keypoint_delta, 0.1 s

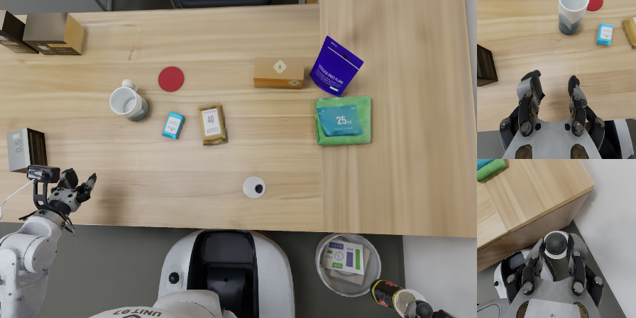R 347 760 -246, 33 71 62, 88 1 -48, 43. L -530 795 74, 8 64 76, 99 0 -10, 49. Camera 936, -10 98 15, 99 10 0

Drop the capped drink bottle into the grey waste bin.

R502528492545501476468500515 L500500500504500499495501500
